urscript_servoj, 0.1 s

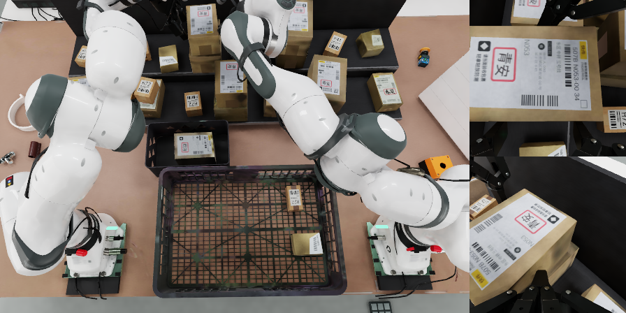R joints -99 -69 107 -68 90 133 -42, 677 76 271, 46 50 -74, 74 -68 0, 0. L joints 115 -50 -111 -79 -66 99 90, 671 205 271, 2 -35 -94, -99 -10 2, 79. Camera -90 32 1040, 34 0 -94, -1 -100 -1
servoj([-1.7344, -1.1985, 1.8640, -1.1933, 1.5778, 2.3135, -0.7401]) # right
rq_move(255) # right
servoj([2.0024, -0.8761, -1.9459, -1.3764, -1.1602, 1.7268, 1.5778]) # left
rq_move(29) # left

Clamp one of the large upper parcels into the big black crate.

servoj([-1.7547, -1.1887, 1.8532, -1.1059, 1.5734, 2.2730, -0.6854]) # right
servoj([2.0182, -0.8701, -1.9522, -1.2863, -1.1845, 1.6928, 1.5215]) # left
rq_move(28) # left
